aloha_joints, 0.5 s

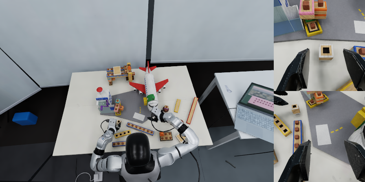R joints -50 -80 31 -18 72 38 26, 310 -104 160, 44 68 -59, 84 -54 0, 52. L joints -12 46 5 -36 -64 62 20, 304 152 84, 78 -28 -56, -32 -95 2, 53. Camera -83 6 1153, 52 -3 -85, -9 -100 -2
[-0.208, 0.803, 0.090, -0.631, -1.115, 1.075, 0.342, 0.66, -0.871, -1.398, 0.549, -0.322, 1.256, 0.671, 0.446, 0.65]

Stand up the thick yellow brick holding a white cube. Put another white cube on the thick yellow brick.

[-0.019, 0.769, -0.010, -0.641, -0.843, 0.815, 0.210, 0.67, -0.904, -1.576, 0.544, -0.247, 1.250, 0.819, 0.616, 0.66]
